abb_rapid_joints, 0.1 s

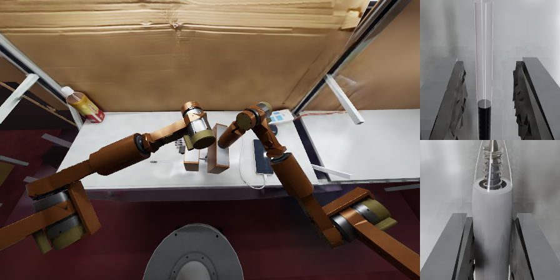R joints 144 -92 -105 -75 35 99 130, 539 -54 40, -1 33 -94, -100 0 0, 9. L joints 24 113 -48 -57 -26 105 -157, 541 -1 49, -1 7 -100, 100 1 -1, 14. Base. Camera 346 -65 558, 48 0 -88, 3 -100 1
T_ROB_R: MoveAbsJ [143.6,-92.4,-105.5,-75.5,34.6,99.2,130.0], vmax, fine, tool0;
T_ROB_R: g_MoveTo 9.4;
T_ROB_L: MoveAbsJ [24.4,113.4,-47.8,-56.8,-26.2,104.5,-157.2], vmax, fine, tool0;
T_ROB_L: g_MoveTo 13.9;
Set_base [0.0,0.0,0.0];

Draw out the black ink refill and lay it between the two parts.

T_ROB_R: g_MoveTo 7.7;
T_ROB_L: MoveAbsJ [24.5,113.4,-47.7,-56.8,-26.2,104.5,-157.2], vmax, fine, tool0;
T_ROB_L: g_MoveTo 11.9;
